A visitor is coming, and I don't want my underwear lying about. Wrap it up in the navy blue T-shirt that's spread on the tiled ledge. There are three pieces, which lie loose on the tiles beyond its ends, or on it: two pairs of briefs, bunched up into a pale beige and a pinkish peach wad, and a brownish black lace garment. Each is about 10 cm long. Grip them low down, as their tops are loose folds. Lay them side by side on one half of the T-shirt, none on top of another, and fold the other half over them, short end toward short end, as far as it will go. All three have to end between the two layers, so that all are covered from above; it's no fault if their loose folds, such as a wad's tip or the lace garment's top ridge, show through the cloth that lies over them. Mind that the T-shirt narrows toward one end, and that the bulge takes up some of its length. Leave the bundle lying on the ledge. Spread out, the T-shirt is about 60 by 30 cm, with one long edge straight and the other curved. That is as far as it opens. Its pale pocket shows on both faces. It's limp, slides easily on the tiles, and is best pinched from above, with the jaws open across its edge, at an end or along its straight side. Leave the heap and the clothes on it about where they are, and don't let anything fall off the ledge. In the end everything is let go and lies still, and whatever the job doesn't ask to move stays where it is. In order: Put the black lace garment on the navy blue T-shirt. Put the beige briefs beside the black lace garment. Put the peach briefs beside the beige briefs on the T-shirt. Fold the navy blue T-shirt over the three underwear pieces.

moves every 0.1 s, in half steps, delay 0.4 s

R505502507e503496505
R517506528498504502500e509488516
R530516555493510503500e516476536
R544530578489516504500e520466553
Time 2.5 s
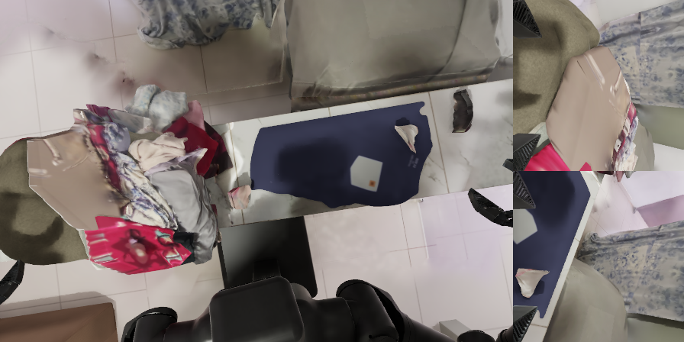C587 R626676259448558562579506561103e627673153 L357673214528557577594501465104e385687123

R555548596487520504500e521460569
R563568608483522503500e521458583
R566590612478526500500e516460599
R569610609474530495500e508464607
R569626599473530493500e499472612
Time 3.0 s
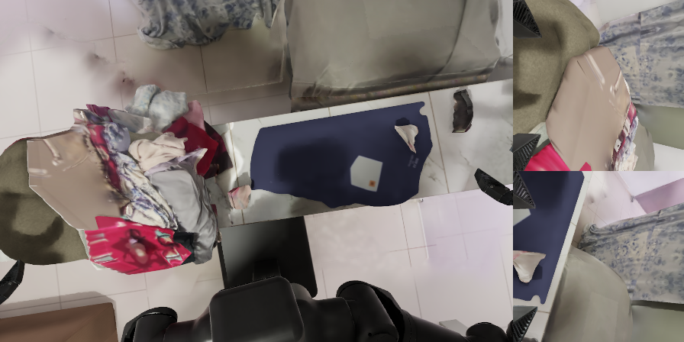C587 R634680271453560565585509553103e629669161 L357673214528557577594501465104e385687123

R568636582471530490500e491482612
R563638563470530486500e483492609
R559632544473528483500e477502597
R552618528475524483500e476506585
R544598515479520484500e476510573
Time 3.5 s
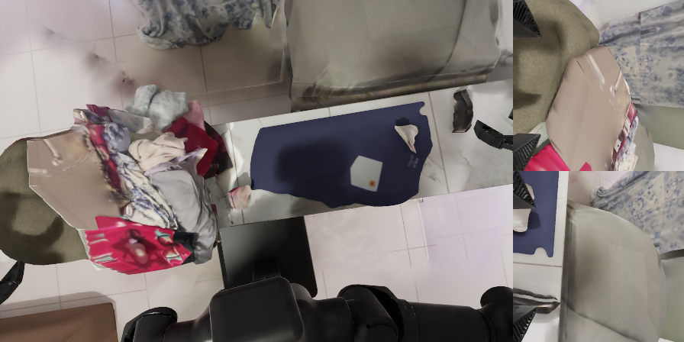C587 R652705299472573563595513527103e632660186 L357673214528557577594501465104e385687123

R531572508484516487500e480512553
R518544501489508492500e486508530
R506518499e493504513
R502504498
hold
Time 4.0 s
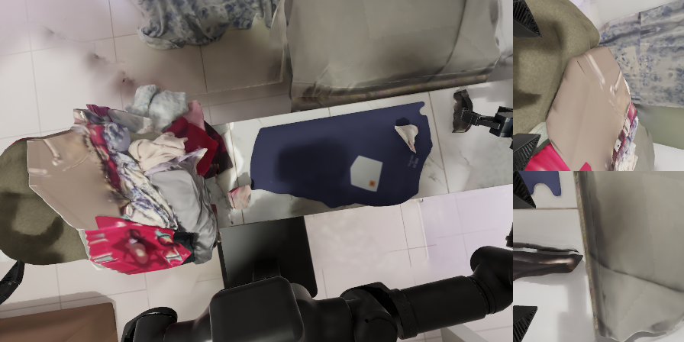C587 R666733308497587549600502502103e627660207 L357673214528557577594501465104e385687123

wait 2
R500512500500504500488
R500524500500508500488
R500530498500508500490
R500532498500506500500
R500532498500506500500
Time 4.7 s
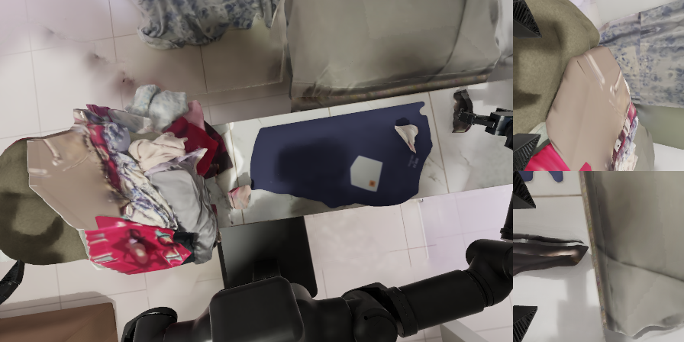C587 R667737309500588547600500500102e625662211 L357673214528557577594501465104e385687123

R501534496498508500500
R501534496498508500500
R500528498
R503516496498502500460
R500506498500502500460
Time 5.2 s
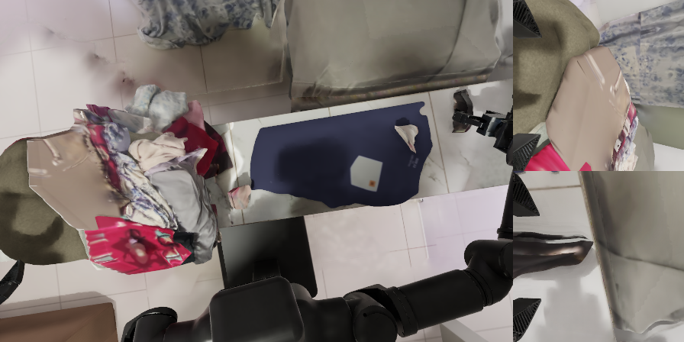C587 R667744309503588547600500492091e625663211 L357673214528557577594501465104e385687123

R500502500500500500460
R500500498500500500460
R502500498500500500460
R500500500500500500460
R500500500500500500460
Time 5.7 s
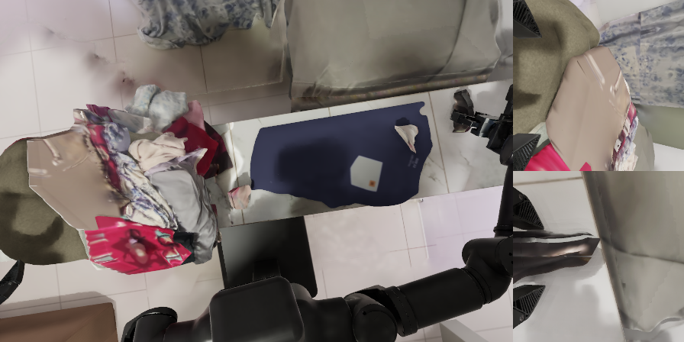C587 R667748309505588547599500489061e625664212 L357673214528557577594501465104e385687123

R500488500
R500476500
R499468504
R499464506
R499464504
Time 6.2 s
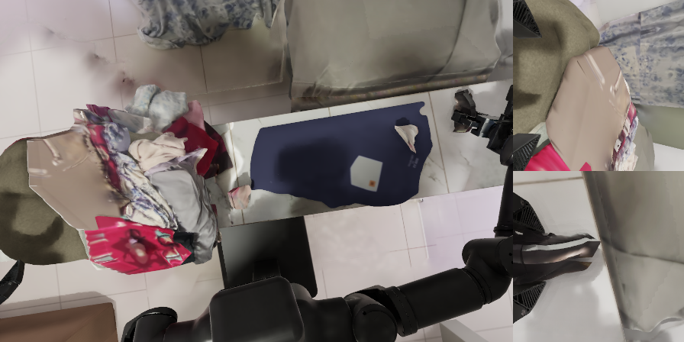C587 R667748308505588546599500489057e625664212 L357673214528557577594501465104e385687123

R499464504
R499466504
R499476506
R499476506
R499470504
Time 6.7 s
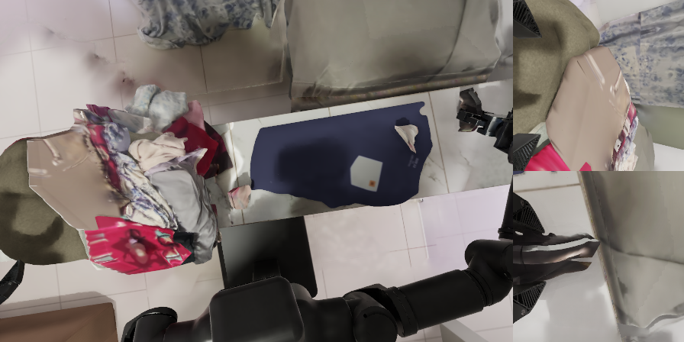C587 R667741308505589546599500489057e625662211 L357673214528557577594501465104e385687123

R497464506
R497464506
R497466504
R499466504
R499464506
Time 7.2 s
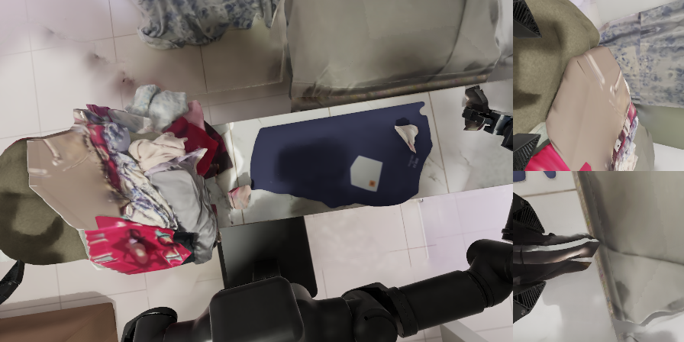C587 R668735308505589546599500489057e625661211 L357673214528557577594501465104e385687123

R499474506
R497488507
R497496504
R497498504
R497498504
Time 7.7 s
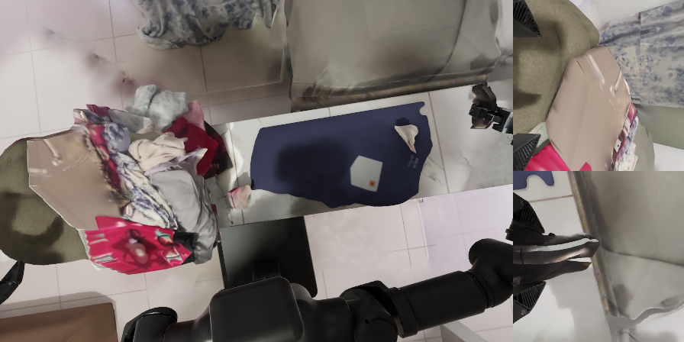C587 R668728308505589546599500489057e625659210 L357673214528557577594501465104e385687123

R497496504
R498498502
hold
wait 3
R498498502e500500498
R484498509502498498490e503500494
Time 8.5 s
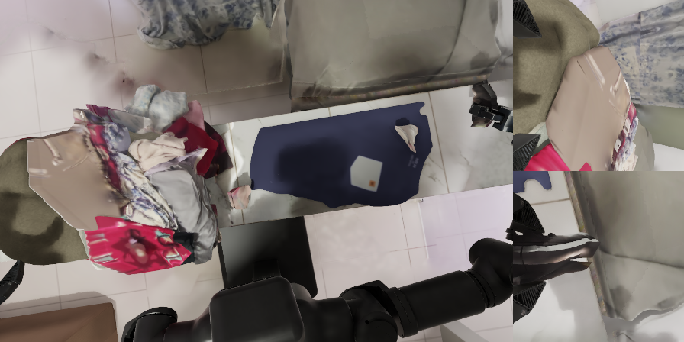C587 R667727309505588547599500490057e626659210 L357673214528557577594501465104e385687123

R464498516504494499490e507500487
R445496520507492497490e508502479
R429494519509490498490e511502474
R411492518508488500490e512502470
R397494507506488499490e512502468
R383492496506488499490e513502462
R374494480504488501490e512502458
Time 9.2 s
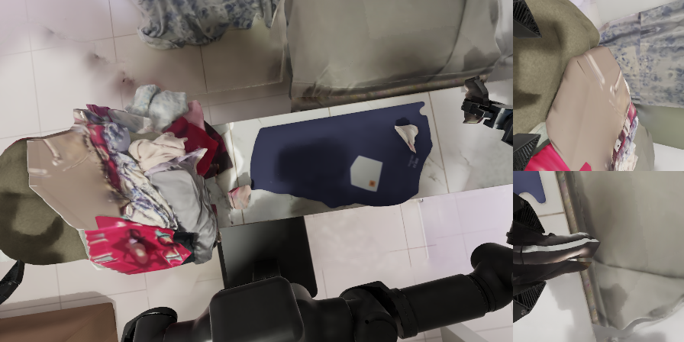C587 R659726312504586551600499493057e627659207 L357673214528557577594501465104e385687123

R371498463502490500490e512502458
R369498448500490500490e510504457
R370500432496490501490e508504457
R377502421494490501490e508504459
R390504416494490501490e506502460
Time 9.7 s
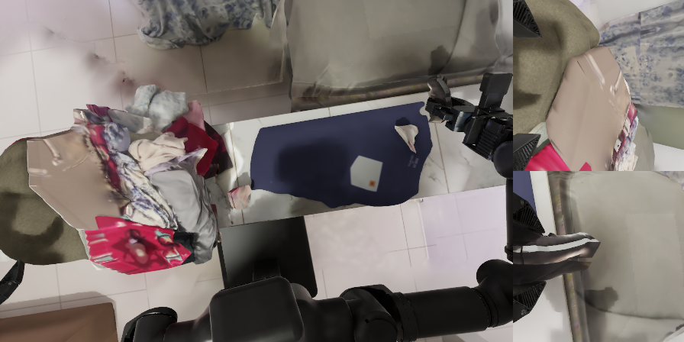C587 R630724311499583555600500502057e630659198 L357673214528557577594501465104e385687123

R405506413492492500490e505502462
R422506416490492498490e504502468
R439506427492492498490e503502476
R456504445494494499490e502502480
R474502466e500502488
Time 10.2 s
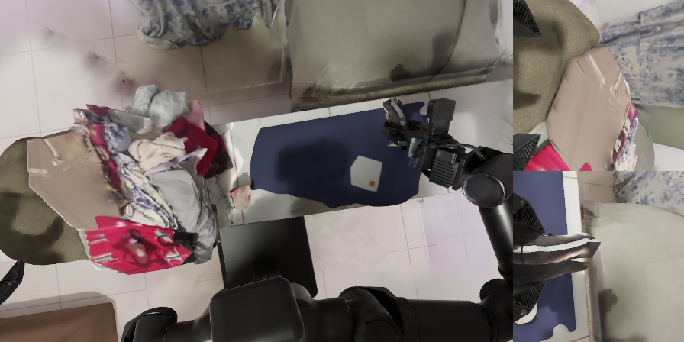C587 R599724293494586551600501509057e632660188 L357673214528557577594501465104e385687123

R488502488e501500496
R499502496
hold
hold
hold
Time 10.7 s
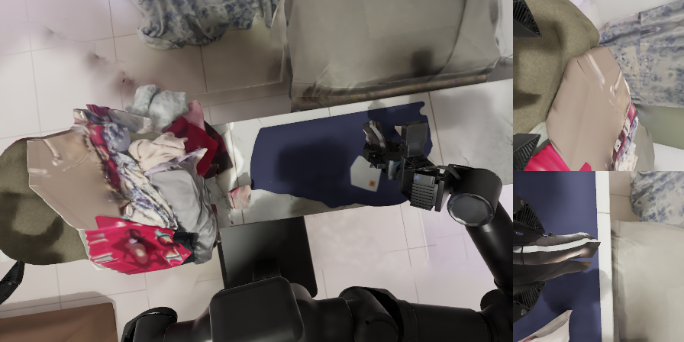C587 R587725279493588547599500514057e632660183 L357673214528557577594501465104e385687123

hold
R500512500
R500524500
R499532496
R499534496
R499534496
R499534496
R499532496
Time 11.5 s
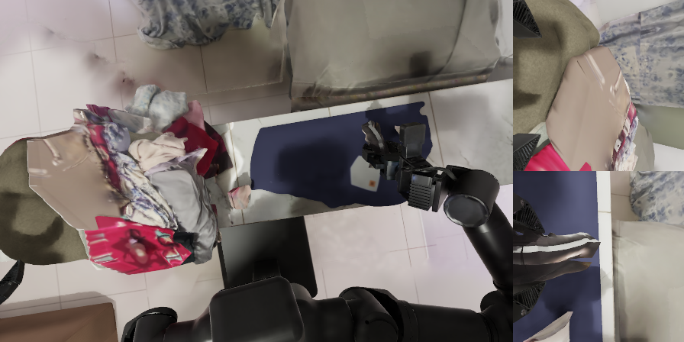C587 R587727279493588547599500514057e632661182 L357673214528557577594501465104e385687123

R499522496
R499522496
R500526500
R499532496
R499534496
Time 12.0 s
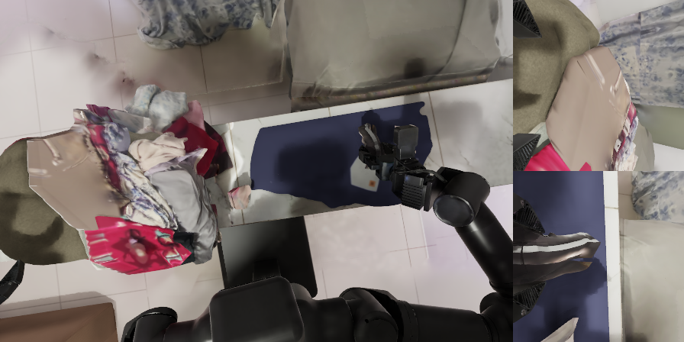C587 R587735279493588547599500514057e632661182 L357673214528557577594501465104e385687123

R497534495
R496534497
R496534497
R497522495
R499510496498500500519
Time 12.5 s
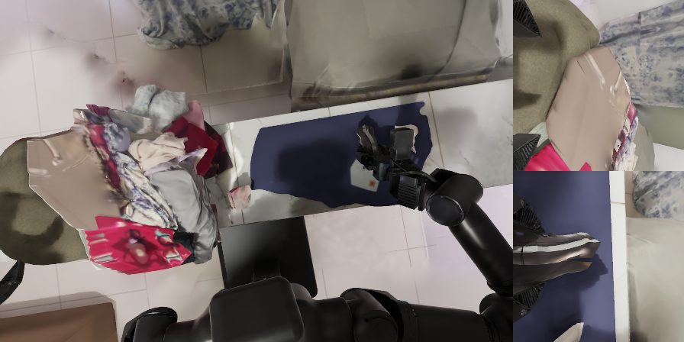C587 R587741279493588547599500513057e632661182 L357673214528557577594501465104e385687123

R498502500500500500519
R498502500500500500517
R498502500498500500507
hold
hold
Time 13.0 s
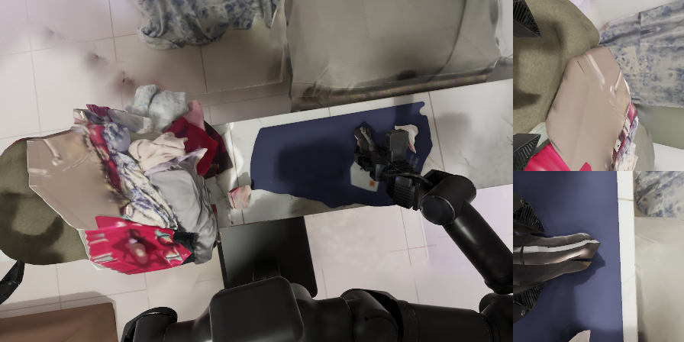C587 R587746279493588547599500513063e632662183 L357673214528557577594501465104e385687123

hold
hold
R502488500
R500476500
R501466504
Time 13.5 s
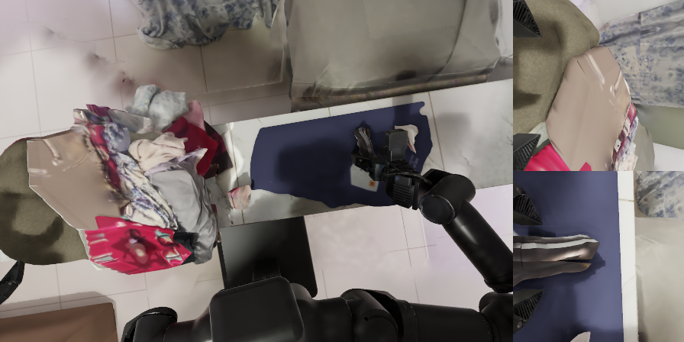C587 R587746279493588546599500513075e632662183 L357673214528557577594501465104e385687123

R501466504
R501466504
R501466504
R503474505
R503476505502502500528
R502472500502502500528
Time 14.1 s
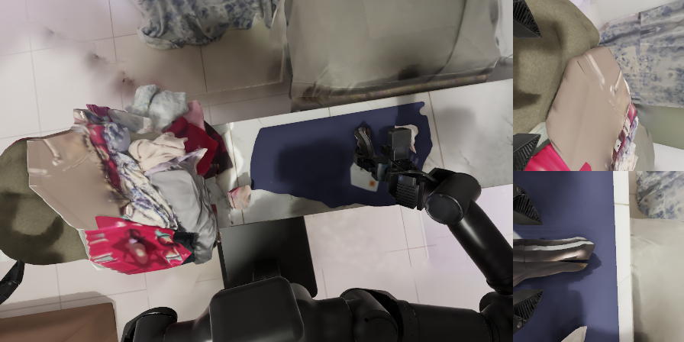C587 R586740278493589545599500514075e632661183 L357673214528557577594501465104e385687123

R502466502502500498521
R502470502502500500508
R501482504
R502494502
hold
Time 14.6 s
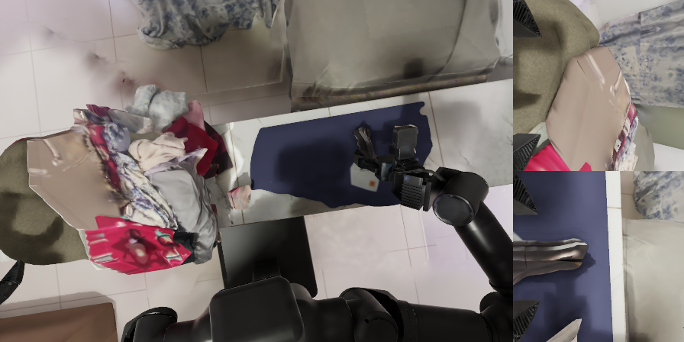C587 R587734278494589546599500513098e632661182 L357673214528557577594501465104e385687123

hold
R515496517500508500500e501500506
R555494551504534501500e498500520
R602496583504560503500e498500532
R636508577500574502500e496500540
R638514555496572499500e495500538
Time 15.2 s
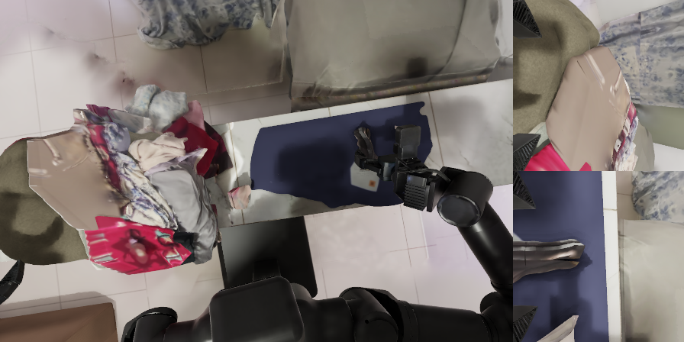C587 R587731279494588546599500512103e632661183 L357673214528557577594501465104e385687123

R597516525494548499500e497502526
R539510508496518499500e498502512
R506504501
hold
hold
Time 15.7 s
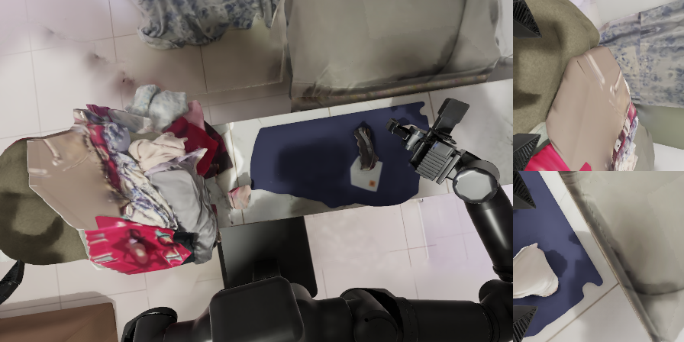C587 R615731295518588544591501460103e632661189 L357673214528557577594501465104e385687123

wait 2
R500512500500502500500
R502524500
R502532498498502500500
R503532496
R502528498500502500500
R505528497500504500500
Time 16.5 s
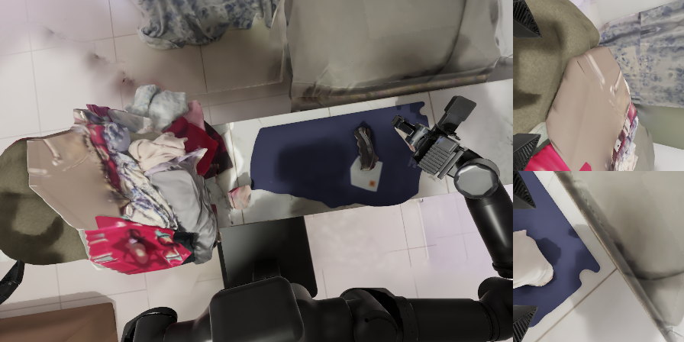C587 R618733296521588542589501455103e631661191 L357673214528557577594501465104e385687123

R503530496
R501532496498502500500
R501530496
R502528498500502500500
R504518499
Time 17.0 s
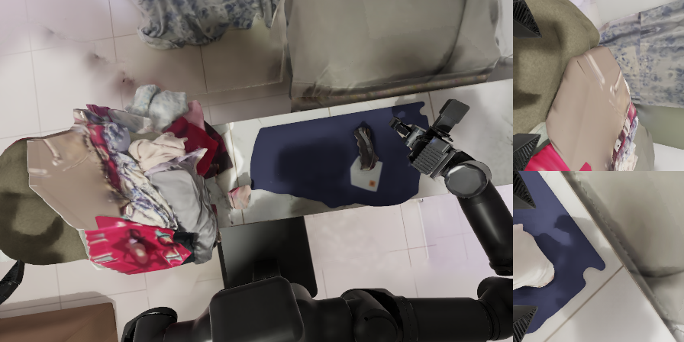C587 R619740296522588542588501452103e631662191 L357673214528557577594501465104e385687123

R501508496498502500460
R500502498498500500460
R500502500500500500460
R502500500500500500460
R500502498500500500460
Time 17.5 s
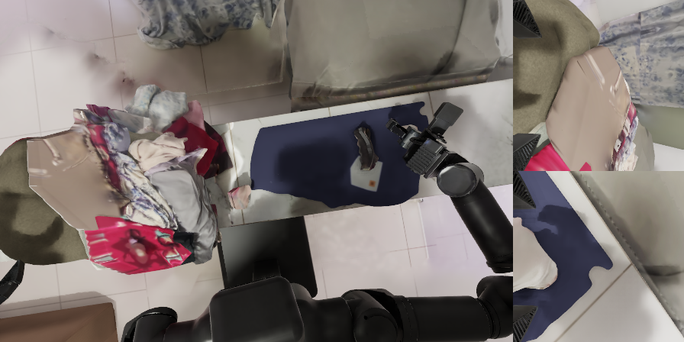C587 R619745295523588541587500451100e631662192 L357673214528557577594501465104e385687123

R500502498500500500460
R500502498500500500460
R500490498
R500478500
R500468502
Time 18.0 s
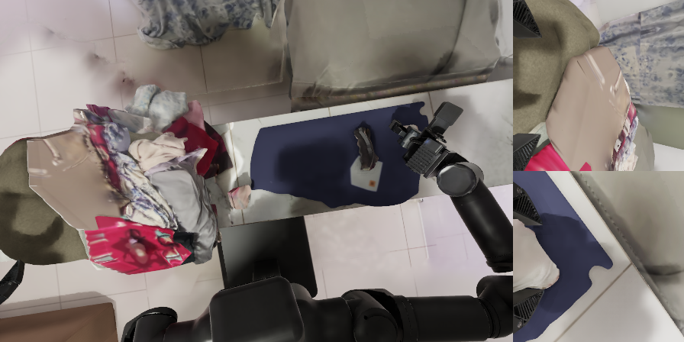C587 R619745295523588541587500451075e631662193 L357673214528557577594501465104e385687123

R501462506
R501462506
R501462506
R501466504
R503478505
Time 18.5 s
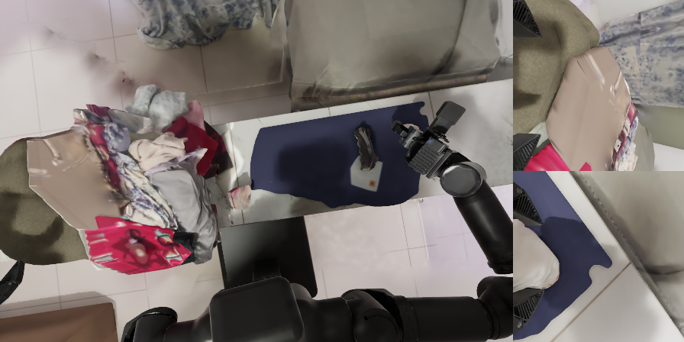C587 R619742294523589540587500451075e631662192 L357673214528557577594501465104e385687123

R501490504
R501494504
R501494504
R501494504
R501494504
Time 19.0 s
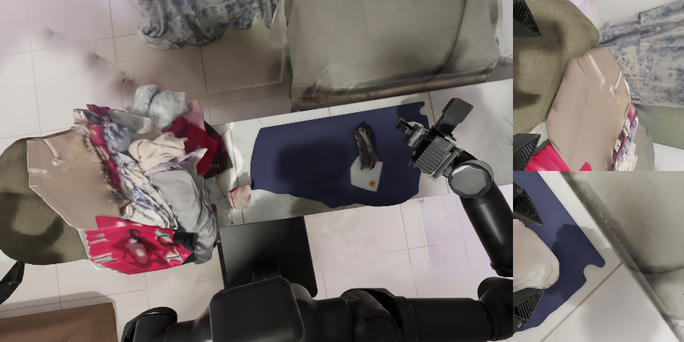C587 R619736295523589540587500451075e631661191 L357673214528557577594501465104e385687123

R500496502
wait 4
R464504516500494500490e495500524
R392512540500484500490e486502564
R364518541500480500490e481506576
R417516519498488500490e487504544
R482510501
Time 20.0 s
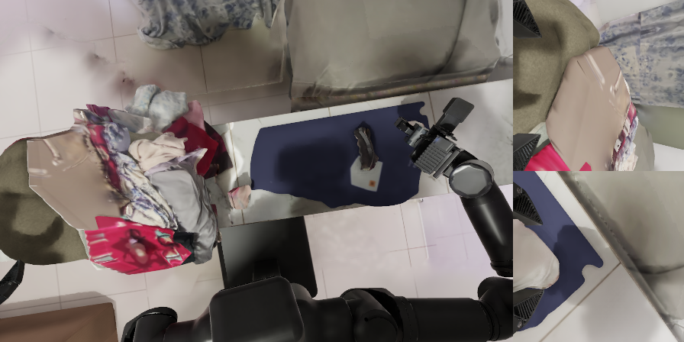C587 R618736296523588541587500451075e631661192 L357673214528557577594501465104e385687123

R503506496
R501504496
R501504496
R500504498
R500504498
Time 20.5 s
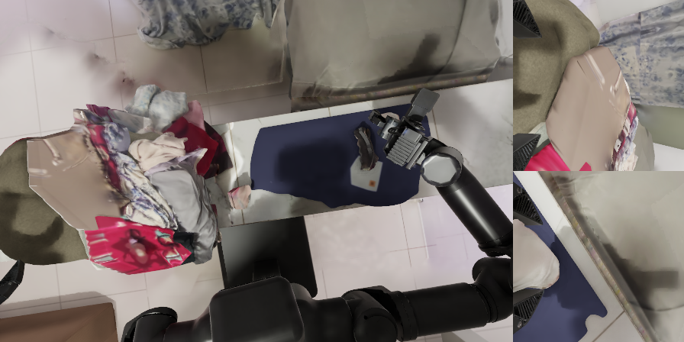C587 R600737302519588543591500459075e629662202 L357673214528557577594501465104e385687123

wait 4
R500512500
R500524500
R500532498
R500532498
R498530498
R498518498500500500516
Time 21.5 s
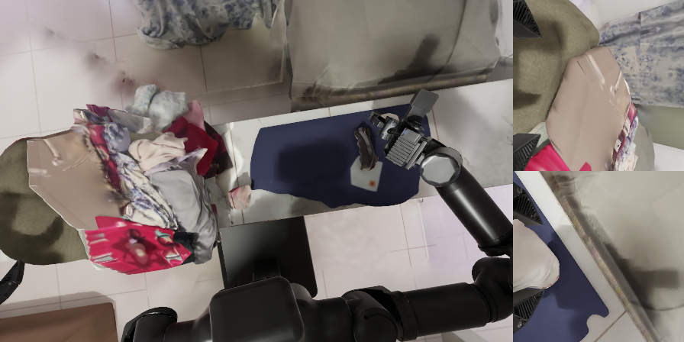C587 R601739302519588543591500458074e629662202 L357673214528557577594501465104e385687123

R500508500500500500516
R500500500500500500514
R500500500500500500506
hold
hold
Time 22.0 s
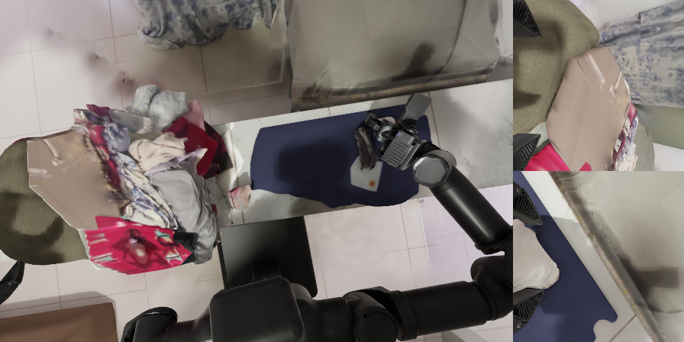C587 R601745301520588543591500458079e629663203 L357673214528557577594501465104e385687123

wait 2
R500488500
R500476500
R499466504
R499464504
R499464504
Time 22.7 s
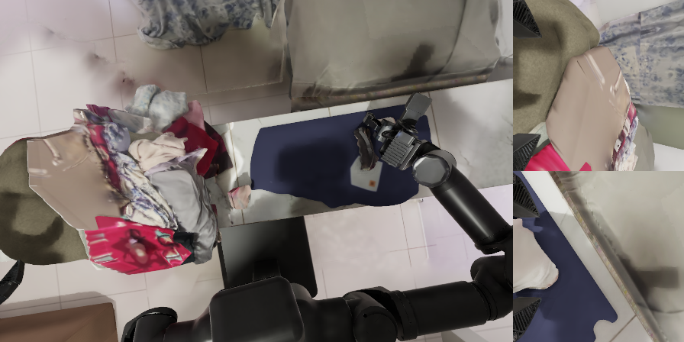C587 R601745301520588542591500458090e629663203 L357673214528557577594501465104e385687123

R501464504
R501472504
R502474502502500500513
R502470500500500500513
R502464502502500500511
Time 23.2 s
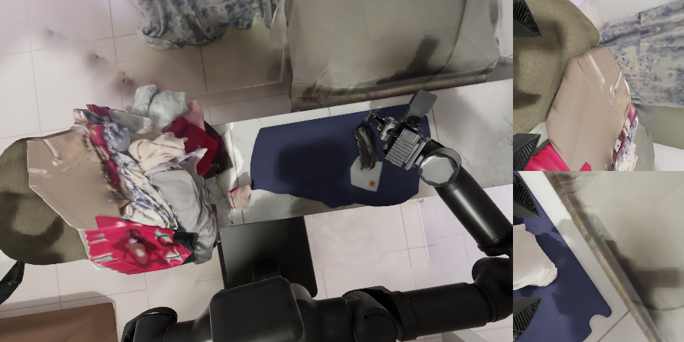C587 R600738301520589542591500458090e629662202 L357673214528557577594501465104e385687123

R501468506502500500505
R502482502
R501492504
R500496502
R500496502
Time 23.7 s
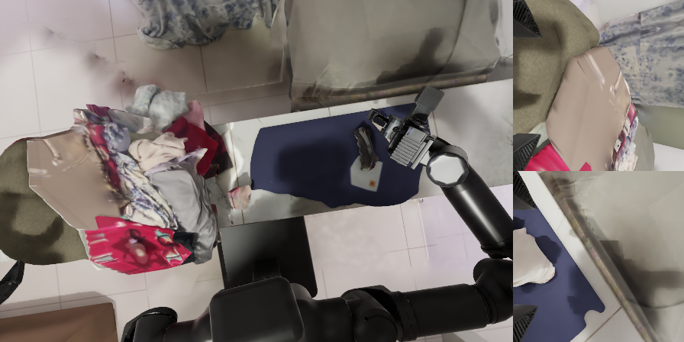C587 R600732301519589542591500459102e629661201 L357673214528557577594501465104e385687123

R500496502
R500496502
hold
hold
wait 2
R476498508502492500500e498500508
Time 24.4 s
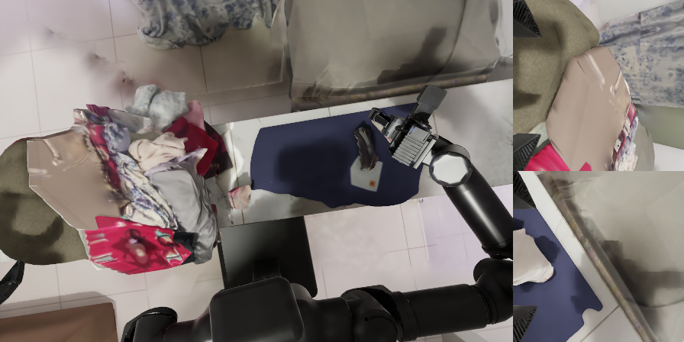C587 R601730301519588542591500458103e629661202 L357673214528557577594501465104e385687123

R410494523508470502500e490500529
R321488533511440504500e479500555
R242484518513412507500e466498581
R190482479515394507500e451494596
R173484419511382504500e437490604
R306494430504428501500e457494563
R326500397504426499500e451492562
R293506338503396494500e428486578
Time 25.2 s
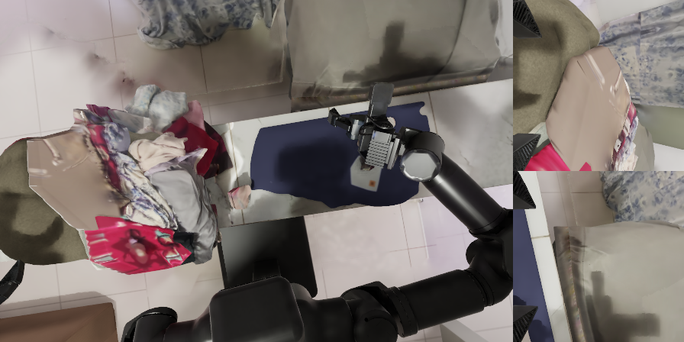C587 R560728306492584553600505507103e624661213 L357673214528557577594501465104e385687123

R292518277498380489500e405480590
R365522291501394486500e411480573
R425526319501414484500e420482556
R463524363501436486500e436486539
R487516418500462490500e459492523
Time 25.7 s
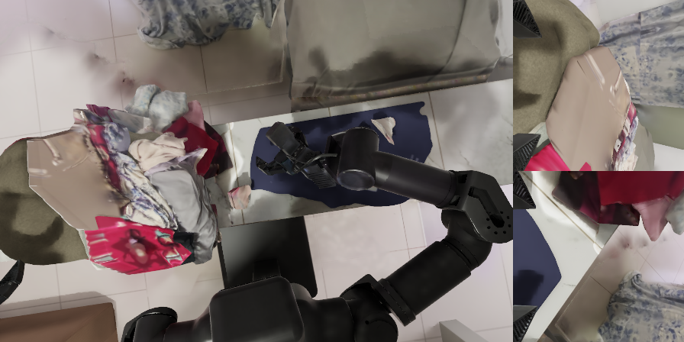C587 R501728275452583530557503582103e608658234 L357673214528557577594501465104e385687123

R498508469499486494500e482496511
R499502494
hold
hold
hold
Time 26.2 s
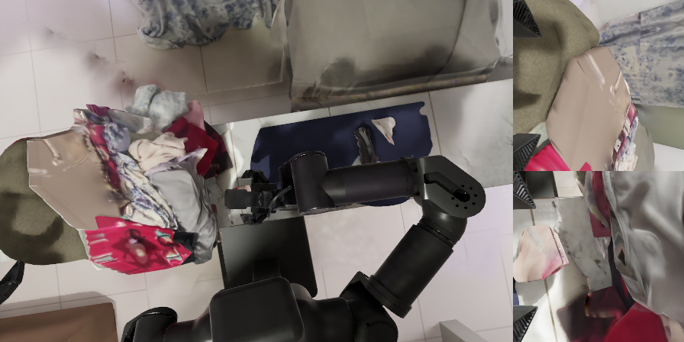C587 R486733240453588501502500600103e593655245 L357673214528557577594501465104e385687123

R500512500
R500524500
R501532496
R501534494498502500500
R501534494
R503534494
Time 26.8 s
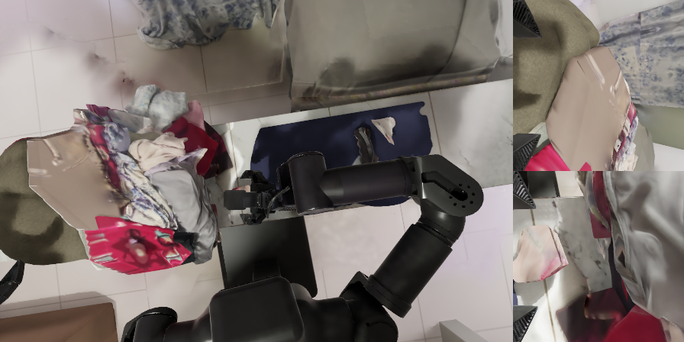C587 R486734240453588501501500600103e592655246 L357673214528557577594501465104e385687123

R503532494
R501532494498502500500
R501532494
R501530494
R503522494
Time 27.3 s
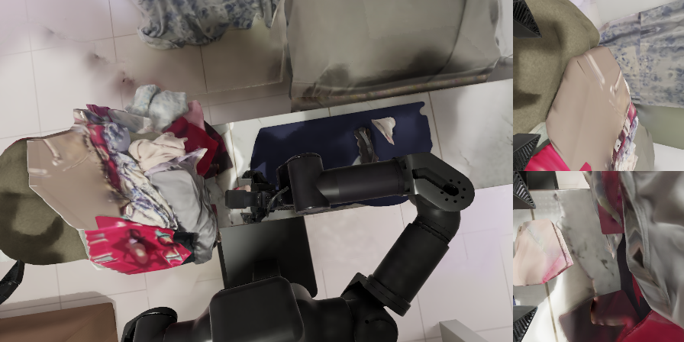C587 R486741241453588502502499600103e592660246 L357673214528557577594501465104e385687123

R503512496498502500460
R500506498500502500460
R500504498500500500460
R501504496498500500460
R503504496498500500460
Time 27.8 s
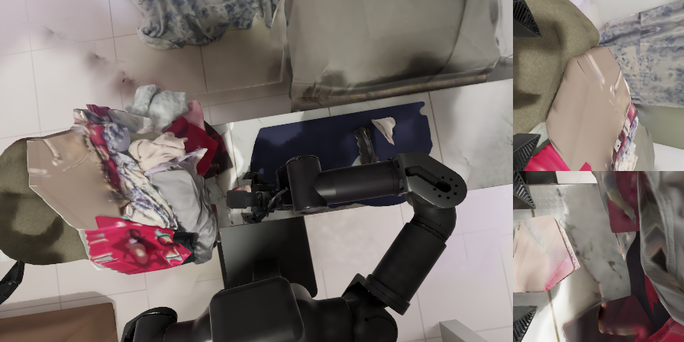C587 R486747240453588502503500600100e591663246 L357673214528557577594501465104e385687123

R503504496498500500460
R503504496498500500460
R503504496500500500460
R503492496
R503478496
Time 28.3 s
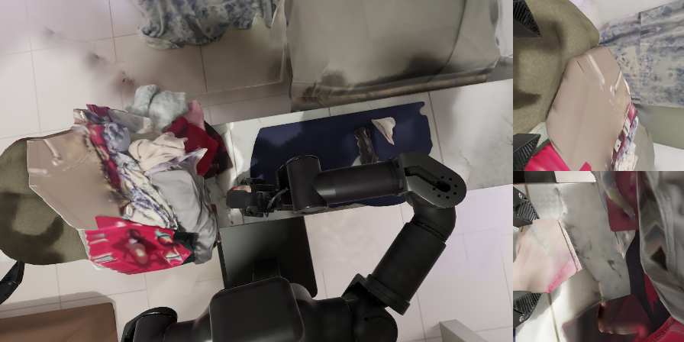C587 R485747240453588502504500600067e591663246 L357673214528557577594501465104e385687123

R502468502
R494462511
R494462511
R494462509
R494466509
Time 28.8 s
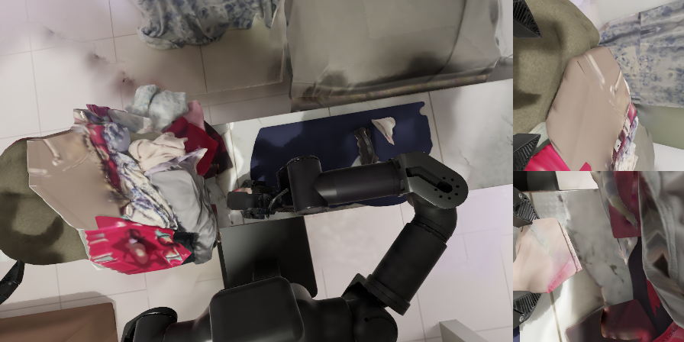C587 R486746238454589500503501600067e592662246 L357673214528557577594501465104e385687123

R496478509
R496488509
R497492506
R497492506
R497492506
